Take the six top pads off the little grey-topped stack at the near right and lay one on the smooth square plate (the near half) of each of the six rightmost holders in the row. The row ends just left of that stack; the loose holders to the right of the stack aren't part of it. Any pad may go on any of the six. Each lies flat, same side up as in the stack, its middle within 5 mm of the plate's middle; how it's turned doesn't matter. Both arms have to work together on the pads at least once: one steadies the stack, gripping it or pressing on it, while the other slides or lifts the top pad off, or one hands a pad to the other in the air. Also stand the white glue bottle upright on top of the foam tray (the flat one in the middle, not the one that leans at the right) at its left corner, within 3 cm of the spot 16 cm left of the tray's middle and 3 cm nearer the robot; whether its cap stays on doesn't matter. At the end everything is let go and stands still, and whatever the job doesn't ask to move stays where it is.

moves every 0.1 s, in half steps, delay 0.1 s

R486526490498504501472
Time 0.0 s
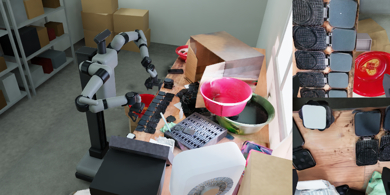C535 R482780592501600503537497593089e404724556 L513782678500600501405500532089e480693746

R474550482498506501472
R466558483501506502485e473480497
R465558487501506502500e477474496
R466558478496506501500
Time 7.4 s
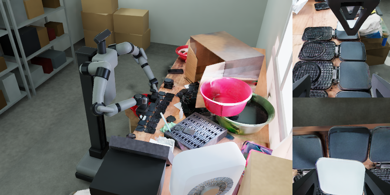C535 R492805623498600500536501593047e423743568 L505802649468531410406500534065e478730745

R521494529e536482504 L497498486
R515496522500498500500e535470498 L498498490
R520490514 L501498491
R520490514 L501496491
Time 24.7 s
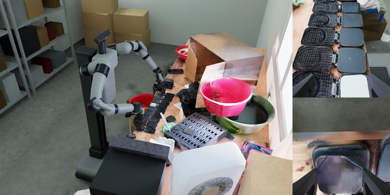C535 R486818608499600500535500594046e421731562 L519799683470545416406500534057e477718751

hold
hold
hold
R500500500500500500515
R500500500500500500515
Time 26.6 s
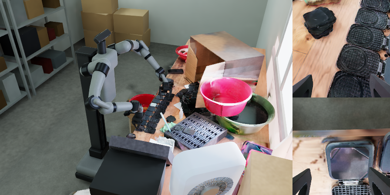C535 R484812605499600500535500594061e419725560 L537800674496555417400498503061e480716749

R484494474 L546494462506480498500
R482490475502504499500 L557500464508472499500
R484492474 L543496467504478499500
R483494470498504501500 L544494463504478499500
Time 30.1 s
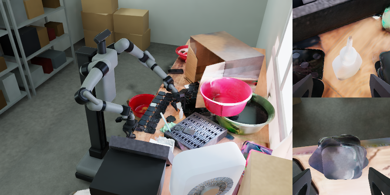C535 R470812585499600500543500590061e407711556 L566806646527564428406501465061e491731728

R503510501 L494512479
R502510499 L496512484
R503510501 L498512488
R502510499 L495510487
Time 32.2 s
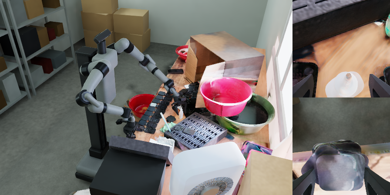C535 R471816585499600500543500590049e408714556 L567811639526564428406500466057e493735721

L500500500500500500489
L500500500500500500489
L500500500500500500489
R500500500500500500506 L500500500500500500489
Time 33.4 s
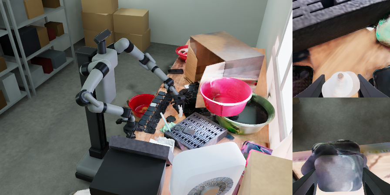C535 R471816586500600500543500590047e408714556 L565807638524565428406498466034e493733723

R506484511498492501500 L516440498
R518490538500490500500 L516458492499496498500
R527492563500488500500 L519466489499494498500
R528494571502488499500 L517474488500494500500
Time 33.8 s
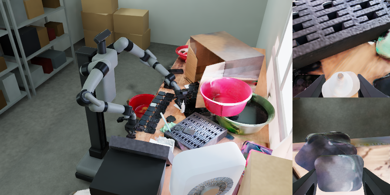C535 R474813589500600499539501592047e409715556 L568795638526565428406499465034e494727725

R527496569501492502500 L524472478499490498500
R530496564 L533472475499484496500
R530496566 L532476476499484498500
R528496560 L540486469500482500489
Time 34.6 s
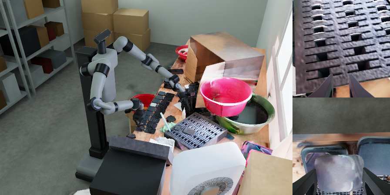C535 R485812614500600500534500594047e421730562 L580790627540565435415499447013e498730711

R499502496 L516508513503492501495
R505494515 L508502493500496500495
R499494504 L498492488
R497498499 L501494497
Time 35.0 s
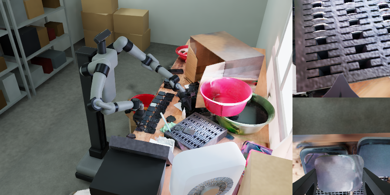C535 R485813614500600500534500594047e421730562 L581792628540566436416499446000e498730711

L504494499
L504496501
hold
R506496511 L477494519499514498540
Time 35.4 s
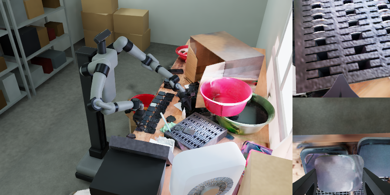C535 R485813614500600500534500594047e422731562 L581791628540565436416499446000e498730712

R511496524 L454490538497528499540
R510498526 L465498545500522500540
R508498529 L478508540503516501531
R511500530501500497500 L470512524500520500518
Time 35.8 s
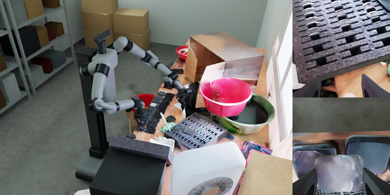C535 R487812617500600499534501594047e423732563 L576788634533564430409500458049e496727720

R514500539 L471516515500516500507
R514500539 L481524518501506502500
R508506529 L487550511
R504512516 L490564502
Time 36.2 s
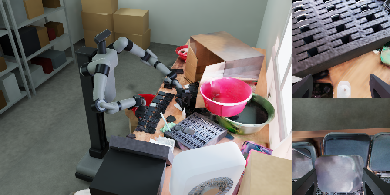C535 R490811624501600501534499594047e426735565 L572791637527563428406501465060e495727723

R500514506 L491566499
R500514506 L492550495
R501510508 L496532495
R499514504e510496503 L501524496
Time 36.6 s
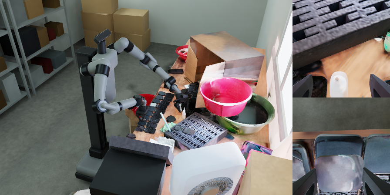C535 R491812626501600501534499594047e427737567 L570803637526564428406500466060e494732720

R497516503e510496503 L502522495
R504512501 L500520494
R511506500 L499516492
R507508502 L501514496
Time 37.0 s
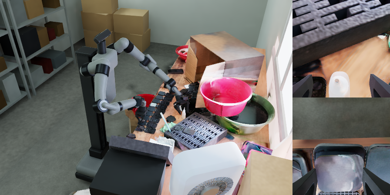C535 R489815626499600500534500594047e428736567 L571806636526564428406500466060e494734718

R505508502 L499512496
R503508503 L499512498
R503508503 L499512498
R501510504 L499512498
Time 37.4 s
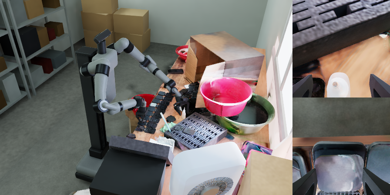C535 R490816626500600499534501594047e428737567 L571808636526564428406500466060e494735716

R502508506 L499508496
R500506506 L499504496
R499504504
R499504504
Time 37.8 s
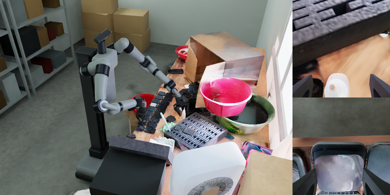C535 R490816626500600499534501594047e429737568 L571809635526564428406500466060e494736716

R499504504
R501504504
hold
hold
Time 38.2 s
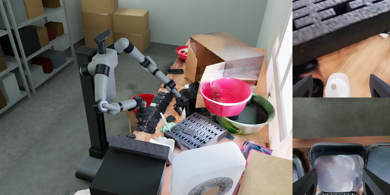C535 R490817626500600500534500594047e428737568 L571810635526564428406500466060e494736715

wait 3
L501506508
L501510515
L500510513
L500504506
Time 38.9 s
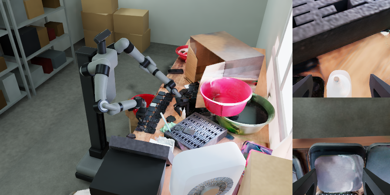C535 R490817626500600500534500594047e429738568 L571811636526563427406500466060e494737716

hold
hold
R500500500500500500515 L501498502502500499494
R500500500500500500514 L500498500502500499494
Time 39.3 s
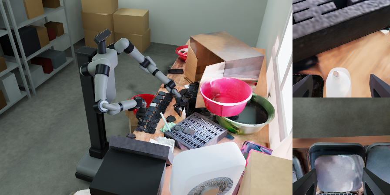C535 R490817626500600500534500594049e429738568 L571811636526564427406500466059e494737716

R500500500500500500509 L501500502502500499489
L501502502500500500489
L500502500500500500489
L500500500500500500489
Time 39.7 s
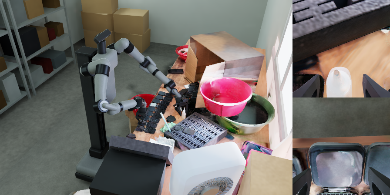C535 R490817626500600500534500594060e429738568 L571811636526564427406500466045e494737716

L500500500500500500489
L499500498500500500489
L500500500500500500489
L500500500500500500489
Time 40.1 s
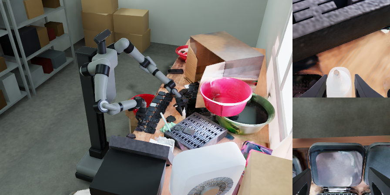C535 R490817626500600500534500594060e429738568 L571811636526564427406500466026e494737716

L500500500500500500489
L500500500500500500489
L500500500500500500494
L500500500500500500494
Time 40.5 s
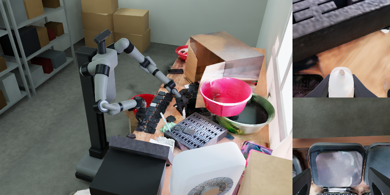C535 R490817626500600500534500594060e428737568 L571811636526564427406500466021e494736716

R499488498 L500470500500500500494
R499478496 L499440498500500500504
R498472494 L506418500
R499476492 L511438500
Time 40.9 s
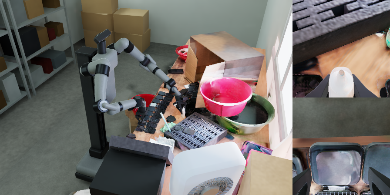C535 R490815627501600501534499594060e428737567 L570805636525564427406499467021e494734719

R496480484496506501500 L512454498
R491482476497510503500 L510460492
R481486454498520501500 L515462484501492502500
R472492434498530501500 L525460476499486498500
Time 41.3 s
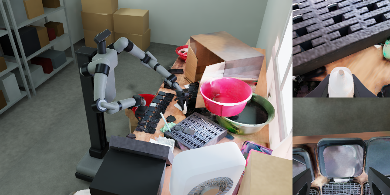C535 R489812625500600501537499593060e427735566 L572797636526565428406500466021e495730721

R471498443499526503500 L517474477497488499500
R466502447499526504500 L522478466496486501500
R468496446501530502500 L534482464498478501500
R469498445499524503500 L532480465497482499500
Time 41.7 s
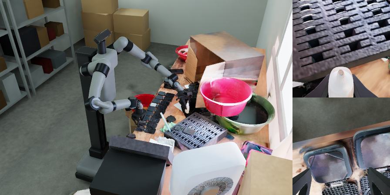C535 R484811612501600500556500583060e418727560 L577792632534565432410500455021e497729716

R468500446499524503500 L535488455497480499500
R468496448503528501500 L549496454498472501500
R470496447501526502500 L540492447498476501500
R468498441499526503500 L522496456497488499500
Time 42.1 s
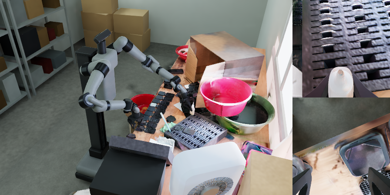C535 R479810603501600500568500573060e411720557 L585792627544565438418500442021e499731706

R469498450501526502500 L515502477497494499500
R471498449499524503500 L512508493500494500500
R481498471501516502500 L508504497
R486496480501512502500e496470499 L504502492
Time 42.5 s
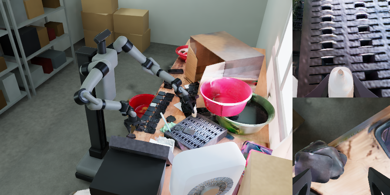C535 R474810591500600499580501559060e406711556 L588793622548565441422500437021e499732698

R486496480503512501500e498470501 L504502494
R490494472500512500500 L503504497
R493494470497512499500 L504504499
R491496482498510501500 L503502497
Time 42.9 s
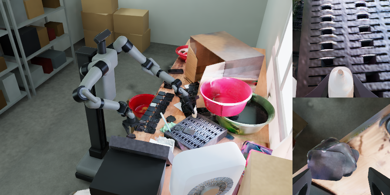C535 R471810588500600500584500554060e405707556 L588794621548565441423500437021e499732697

R493496486500508500500 L501502496
R494498489501506502500 L500500494
R494498489501506502500 L501500496
R494498489501506502500 L501502497
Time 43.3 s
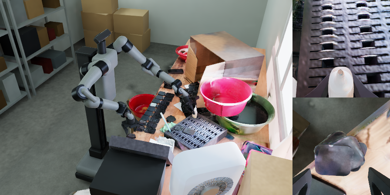C535 R470810585500600500587500550060e403705556 L589794621549565442423501436021e499732696

R493498486498506501500
R495496487498506501500 L499502496
R497496492 L499500496
hold
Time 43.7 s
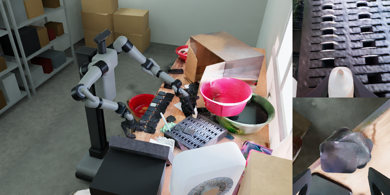C535 R469810583499600499588501548060e403705556 L589794621549565442423501436021e499732696

hold
hold
hold
hold
hold
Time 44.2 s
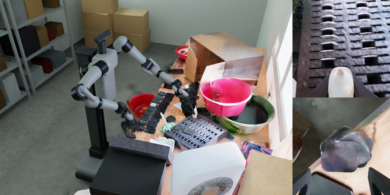C535 R469809583499600499588501547060e403704556 L589794621549565441423501436021e499732696

hold
hold
L500500500500500500539
L500500500500500500539
L500500500500500500527
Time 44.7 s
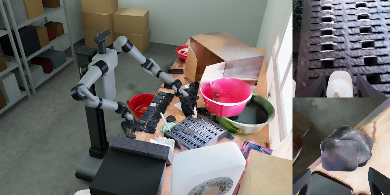C535 R469809583499600499588501547060e403704556 L589794620549564441423500436042e499732695

L500500500500500500508
hold
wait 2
R498510501500504500500 L484486521
R498518501500508500500 L468470539
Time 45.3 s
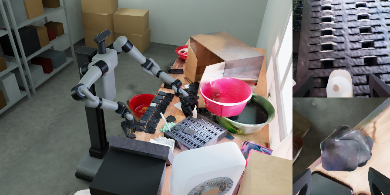C535 R470809583499600499589501546060e403704556 L588793620549564440423500437059e499732697

R497516503 L480484544
R494520506503504501500 L481492554504496501500
R496522506502506499500 L468484546
R493522505503506501500 L472482540
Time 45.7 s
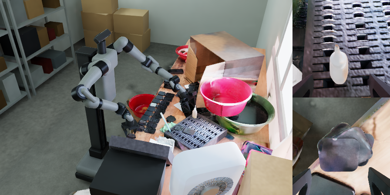C535 R470811582500600499591500542060e403706556 L583787626549563439423499437059e498732709

R494518506 L483486540
R496516506 L479488531
R498516507 L481488524
R498514505 L487490524
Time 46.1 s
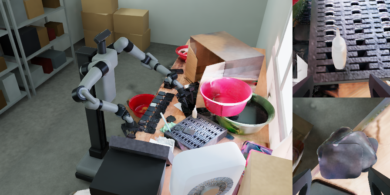C535 R469814582500600499592500540060e403707556 L579783631549563440423499437059e496731717

R497512503 L489496521
R499510503 L489498517
R499508503 L490500512
R498508505 L490500512
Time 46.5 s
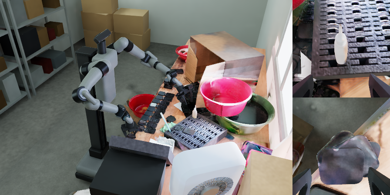C535 R469816583499600500592501540060e404709556 L578780634549563440423500436059e495729721

R498508505 L490500512
R499508503 L491502512
R499508503 L491500512
R499508503 L493502509
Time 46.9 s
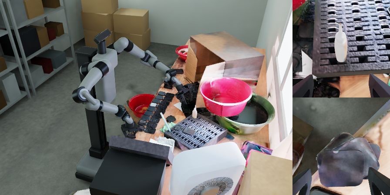C535 R469816583499600500592501540060e404709556 L577778636549563440423500436059e495728723

R499506503 L495504508
R498506501 L496506506
R498506501 L496506506
R498506501 L495506504
